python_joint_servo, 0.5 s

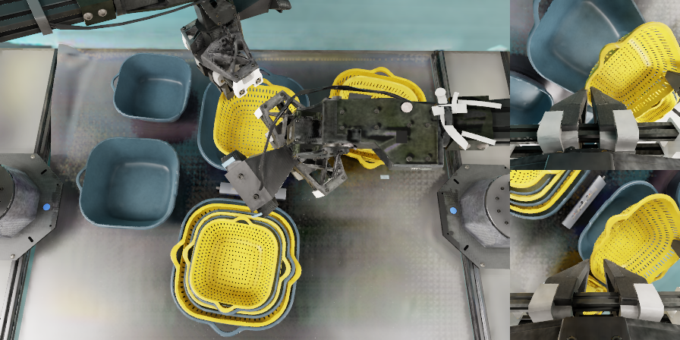R joints -4 7 7 -11 67 -40, 71 -51 175, 19 14 -97, 75 62 24, 18. L joints 29 18 -8 -15 77 -7, 181 45 171, -19 -17 -97, -75 -61 26, 2. Camera -129 12 716, 29 -2 -96, 2 -100 3
right.servo_j([-0.070, 0.130, 0.122, -0.194, 1.171, -0.690])
right.gripper.move(0.018)
left.servo_j([0.511, 0.316, -0.139, -0.263, 1.342, -0.114])
left.gripper.move(0.002)

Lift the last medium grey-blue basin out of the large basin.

right.servo_j([-0.063, 0.110, 0.099, -0.188, 1.217, -0.693])
right.gripper.move(0.020)
left.servo_j([0.514, 0.315, -0.140, -0.263, 1.344, -0.115])
left.gripper.move(0.000)
